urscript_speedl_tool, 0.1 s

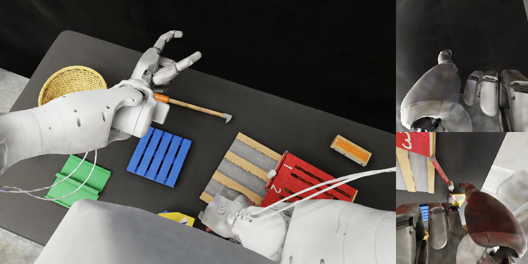R 51 734 55, 9 99 -14, 55 -17 -82, 30, tips -44 -78 195, -43 -117 194, -21 -78 98, -2 -81 93, 17 -87 81. L -20 659 459, 92 9 37, -37 45 81, 95, tips -59 48 198, -62 159 193, -19 78 100, 0 81 94, 19 84 83. Camera 842, 0 93 36, 100 0 0

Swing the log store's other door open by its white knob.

speedl(in_tool([0.118, -0.076, 0.005, 0.20, -0.14, 0.05]), a=5) # right
rq_move(173) # right
set_thumb([0.000, 0.000, 0.000]) # right
set_index([0.000, 0.000, 0.000]) # right
set_middle([0.000, 0.000, 0.000]) # right
set_ring([0.000, 0.000, 0.000]) # right
set_little([0.000, 0.000, 0.000]) # right
speedl(in_tool([0.000, 0.000, 0.000, 0.00, 0.00, 0.00]), a=5) # left
rq_move(0) # left
set_thumb([0.000, 0.000, 0.000]) # left
set_index([0.000, 0.000, 0.000]) # left
set_middle([0.000, 0.000, 0.000]) # left
set_ring([0.000, 0.000, 0.000]) # left
set_little([0.000, 0.000, 0.000]) # left
